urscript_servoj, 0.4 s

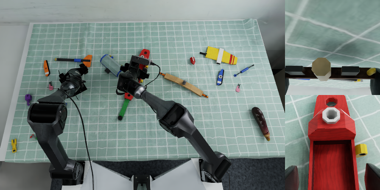R joints 47 143 -120 -50 60 90, 489 12 56, 68 -23 -69, -33 -94 -1, 65. L joints -2 117 -65 82 22 72, 485 355 32, 62 36 -70, -50 86 0, 81. Camera 6 0 928, 36 -1 -93, -2 -100 0
servoj([0.8265, 2.4916, -2.0904, -0.8723, 1.0451, 1.5676]) # right
rq_move(95) # right
servoj([-0.0371, 2.0444, -1.1318, 1.4393, 0.3799, 1.2564]) # left
rq_move(54) # left

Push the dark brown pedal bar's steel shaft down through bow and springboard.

servoj([0.7641, 2.2981, -2.0245, -0.5985, 1.0662, 1.3947]) # right
servoj([-0.0929, 1.9648, -1.1082, 1.1246, 0.3301, 1.3358]) # left
rq_move(84) # left
